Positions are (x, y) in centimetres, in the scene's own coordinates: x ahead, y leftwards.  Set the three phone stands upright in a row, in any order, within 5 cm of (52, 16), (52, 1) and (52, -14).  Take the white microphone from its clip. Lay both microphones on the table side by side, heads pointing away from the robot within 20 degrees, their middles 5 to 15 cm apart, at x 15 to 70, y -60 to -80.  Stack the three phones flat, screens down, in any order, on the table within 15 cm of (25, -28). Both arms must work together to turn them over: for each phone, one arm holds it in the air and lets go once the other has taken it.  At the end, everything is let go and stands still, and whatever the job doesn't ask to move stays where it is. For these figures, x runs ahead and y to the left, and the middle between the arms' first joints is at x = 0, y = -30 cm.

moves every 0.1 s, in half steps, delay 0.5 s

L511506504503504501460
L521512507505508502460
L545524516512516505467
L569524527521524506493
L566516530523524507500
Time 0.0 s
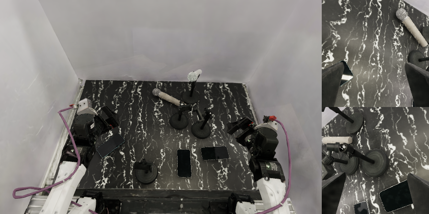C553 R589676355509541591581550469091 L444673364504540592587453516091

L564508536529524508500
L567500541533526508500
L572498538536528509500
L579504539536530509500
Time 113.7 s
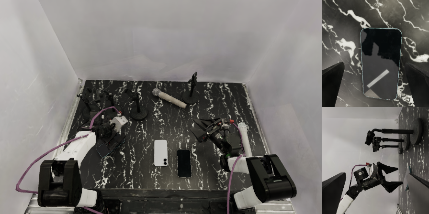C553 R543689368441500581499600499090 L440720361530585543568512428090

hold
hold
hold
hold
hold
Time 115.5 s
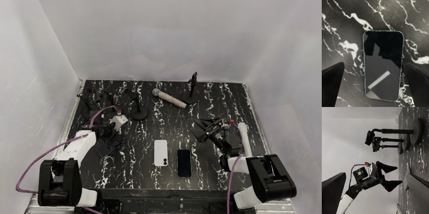C553 R543689368441500581499600499090 L440720362531585543568512428090

L500528487489500501500
L499530485488498499500
L499530485488498499500
L499528485488500499500
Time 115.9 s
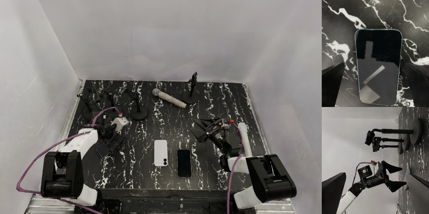C553 R543689368441500581499600499090 L440726361531588536568506427090

L500528487489500501500
L500522487491500500500
L499516489494498501500
L500512491
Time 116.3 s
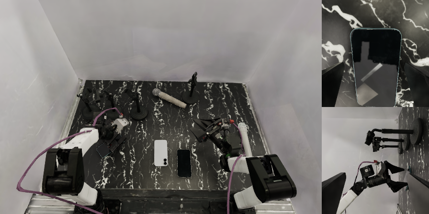C553 R543689368441500581499600499090 L440729360531589533568504427090

L498512492
L500512491
L500510491
L500510491
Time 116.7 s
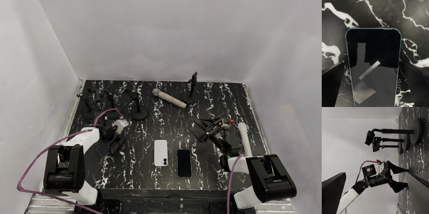C553 R543689368441500581499600499090 L440731359531590530568501427090

L501510493
L501508493
L501506493
L502504495
L502504495
L502504495
L500504496
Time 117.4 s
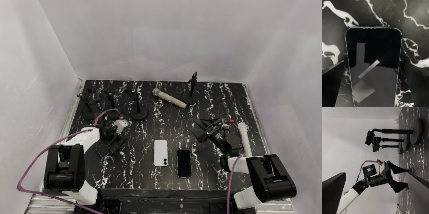C553 R543689368441500581499600499090 L440731359530591530569501427090

L500504496
L500504496
L500504496
L500504496
L500504496
L500504496
L500504496497502499460
L500504496497502499460
L499504498500502500460
L497504499499502503460
L497504499499502503460
L497504499499502503460
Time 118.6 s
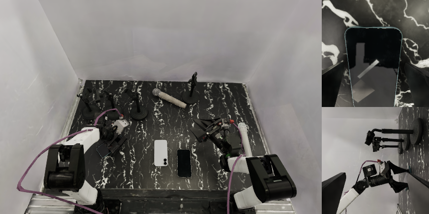C553 R543689368441500581499600499090 L440732359531591529569500428084

L496488502505502502490
L496474506510502502490
L500446513521502501490
L501416520529500499490
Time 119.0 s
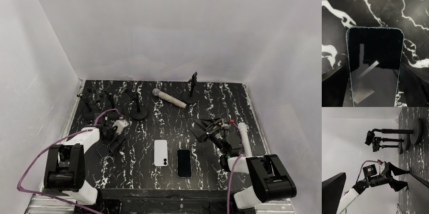C553 R543689368441500581499600499090 L441732358531590529569500428071

L502396528537500498490
L520380537536494487490
L536382533528488475490
L537410526518490473490
L552418524508486463490
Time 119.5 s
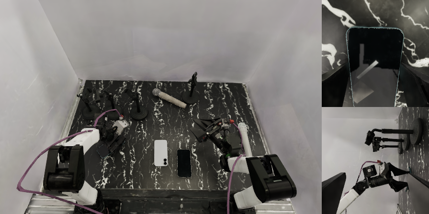C553 R543689368441500581499600499090 L440731358531590531569501428071

L563416525507484454490
L576410528502480445490
L585406528502480441490
L590402530502480439490
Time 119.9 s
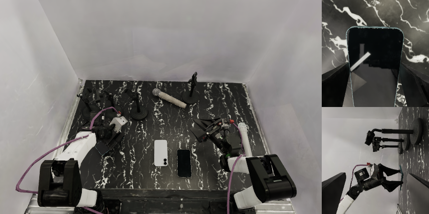C553 R543689368441500581499600499090 L441721360531585542572508431071

L592402529501480437490
L593398535502478437490
L594392539504478436490
L594390543506478435490
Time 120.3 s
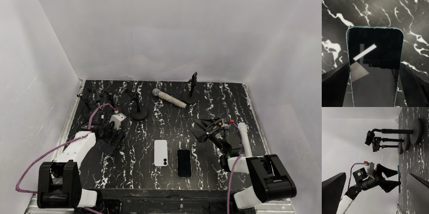C553 R543689368441500581499600499090 L446718359540582542579493438071

L595390540506478435490
L594390539505478433490
L594394532503480434490
R491498500500494500500 L587396529503480434490
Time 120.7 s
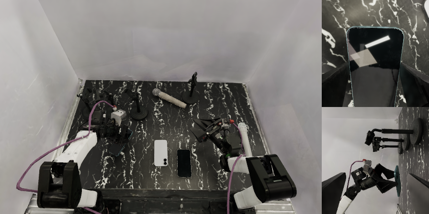C553 R543689368441500581499600499090 L456714359552575541582470451071

R482500500500490500500 L583394529503480434490
R453498500500478500500 L574396529505482433490
R430496503502466499500 L569394527505482433490
R406486503504454500500 L561396526507482432490
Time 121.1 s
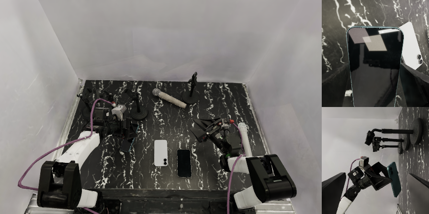C553 R543689368441500581499600499090 L467708363562563547578449465071

R395482500504448500500 L558398523508484434490
R422486496504460500500 L545404520512490447490
R421490494502458499500 L538406519512490447490
R419494493500456500500 L536412518512490447490
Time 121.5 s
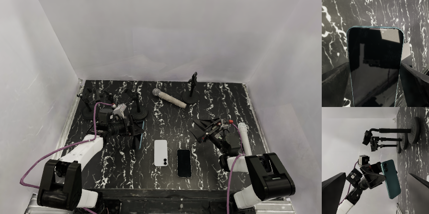C553 R542691368439502579499600497090 L476704365569551552568429480071

R432494497500464500500 L529424515512492456490
R421494494499458498500 L528428513509492454490
R424496490497458499500 L524422517510488453490
R431494496497462499500 L519422517513488458490
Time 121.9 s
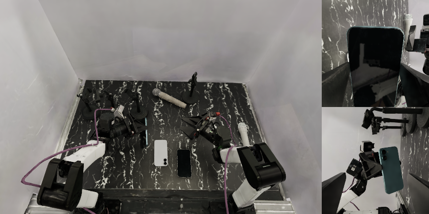C553 R529690369425500566499600499090 L481700366572537558551414491071

R433496490497464499500 L517426516514488460490
R444498490495466498500 L515422517517490463490
R446496493496468497500 L512424516517490463490
R451496495495472498500 L511428514517492467490
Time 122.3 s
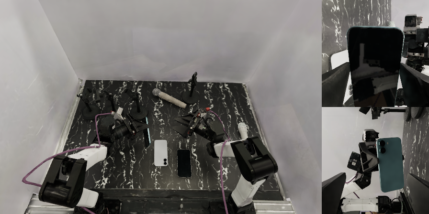C553 R518689370415499552499600501090 L484699366574527562535406498071

R461500492495476498500 L511428513517492472490
R467500492495480498500 L511426513519494475490
R472500493495482498500 L510428511520494477490
R473496495496482500500 L508434512518496478490
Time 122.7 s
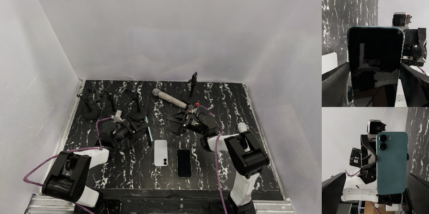C553 R509689370408499539499600501090 L485698366573519566521402504071

R471494496497482499500 L507438510519496480490
R471496496496484500500 L509440509517496481490
R475496494496484500500 L508438507518496482490
R481496494496488500500 L508438507519498484490
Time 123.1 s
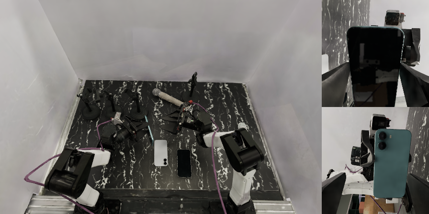C553 R504689369405499530500600501090 L486697367571513569512401507071

R487496495495490498500 L507438510520498486490
R490494498495492498500 L507440510521500488490
R490492498496492500500 L506442508520500490490
R490492498497494499500 L507442505520502490490
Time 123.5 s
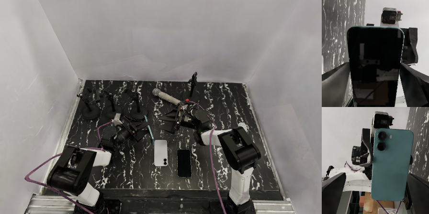C553 R501689369403499525500600501090 L486697367570511570507401508071

R492492497497494499500 L507446505519500493490
R492494497 L505452506517500494490
R496496497 L503460507515500495490
L501466506512500497490
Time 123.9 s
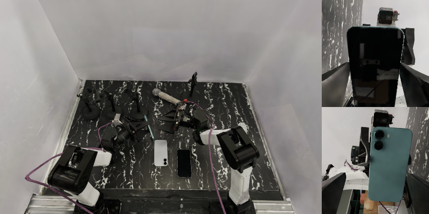C553 R500690369403500523500600500090 L486696367570509571504400508071

L501472506510500497490
L500484504
L499496503
L498506501
